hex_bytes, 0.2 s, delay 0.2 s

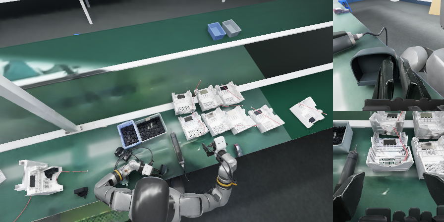R 257 858 216, -29 61 73, 94 4 34, 82. L -12 990 55, 93 24 -26, -29 7 -96, 9. Camera 1031, 2 91 42, 100 -2 0

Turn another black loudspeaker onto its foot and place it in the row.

80080080080080080000080480F8017F380D803B86
